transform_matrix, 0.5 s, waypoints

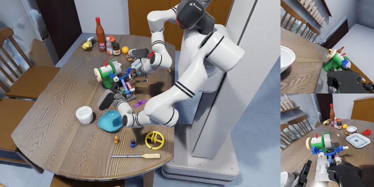R 334 -57 132, 50 -46 -73, -78 -60 -17, 29. L 441 32 136, 55 -81 -19, -52 -51 69, 37. Camera 158 725 807, 11 -70 -71, -99 -15 -1
right matrix: 0.364 -0.783 0.505 0.334 -0.658 -0.599 -0.456 -0.057 0.659 -0.167 -0.733 0.132; gripper: 0.029
left matrix: 0.654 -0.519 0.551 0.441 0.281 -0.510 -0.813 0.032 0.702 0.687 -0.187 0.136; gripper: 0.037

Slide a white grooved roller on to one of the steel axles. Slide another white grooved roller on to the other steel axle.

right matrix: 0.351 -0.793 0.497 0.342 -0.664 -0.585 -0.465 -0.065 0.660 -0.167 -0.732 0.133; gripper: 0.000
left matrix: 0.653 -0.520 0.551 0.442 0.280 -0.510 -0.813 0.033 0.704 0.685 -0.187 0.135
